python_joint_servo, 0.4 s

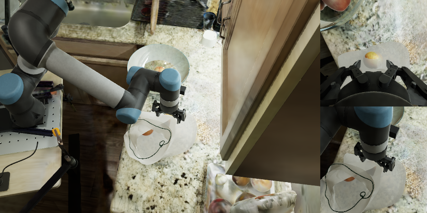R joints -208 -60 93 -123 -90 -87, 630 -180 59, 0 0 -100, 86 -51 0, 83. Camera 490 -757 1121, 9 52 -85, 98 -18 0
arm.servo_j([-3.624, -1.048, 1.628, -2.153, -1.574, -1.524])
arm.gripper.move(0.083)

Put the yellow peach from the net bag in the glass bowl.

arm.servo_j([-3.624, -1.010, 1.652, -2.212, -1.574, -1.523])
